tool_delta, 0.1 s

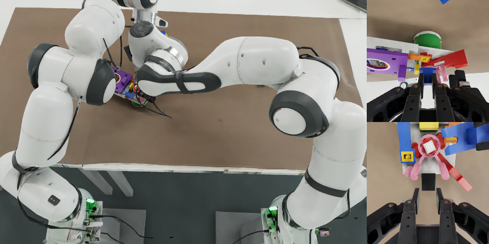R -103 936 582, 1 100 0, 45 0 90, 29. L -154 905 669, -14 71 -69, 98 -1 -21, 16. Camera 1031, 2 90 44, 100 -2 0

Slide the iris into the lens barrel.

R499501502500500500501 L500500500500500500485
